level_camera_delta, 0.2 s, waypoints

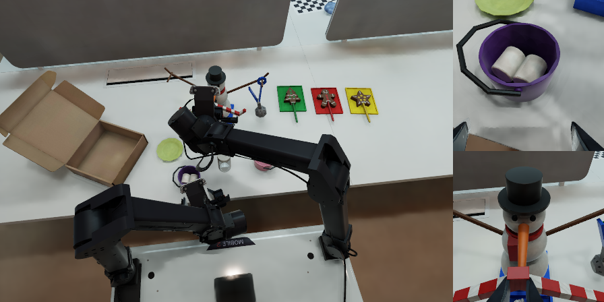R -62 611 504, 9 36 93, 100 -2 -9, 15. L -111 778 282, -32 57 76, 92 0 39, 76. Camera 824, -2 87 49, 100 2 0

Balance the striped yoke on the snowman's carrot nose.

R501494500501500501485 L500500500500500500501
